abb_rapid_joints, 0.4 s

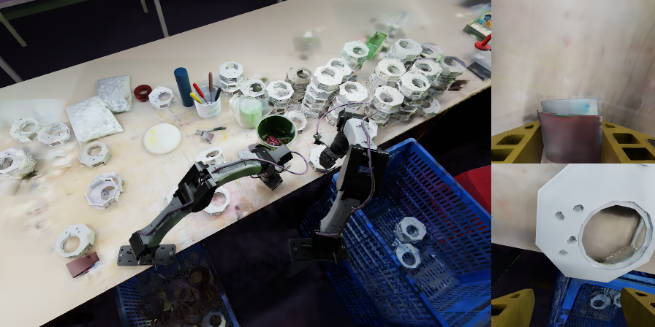R joints -15 107 82 -65 0 -56, 331 -402 87, 0 1 -100, 65 -76 -1, 65. L joints -59 145 125 -55 -1 -9, 280 -159 14, 14 -21 -97, -78 -63 2, 39. Camera -183 -30 979, 50 -2 -87, -4 -100 1
T_ROB_R: MoveAbsJ [-15.5,107.1,82.1,-65.4,-0.3,-55.7], vmax, fine, tool0;
T_ROB_R: g_MoveTo 65.4;
T_ROB_L: MoveAbsJ [-59.4,145.1,124.9,-55.4,-0.9,-8.6], vmax, fine, tool0;
T_ROB_L: g_MoveTo 38.8;

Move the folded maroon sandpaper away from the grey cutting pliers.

T_ROB_R: g_MoveTo 66.3;
T_ROB_L: MoveAbsJ [-60.0,145.1,124.2,-55.2,-2.4,-9.3], vmax, fine, tool0;
T_ROB_L: g_MoveTo 35.7;
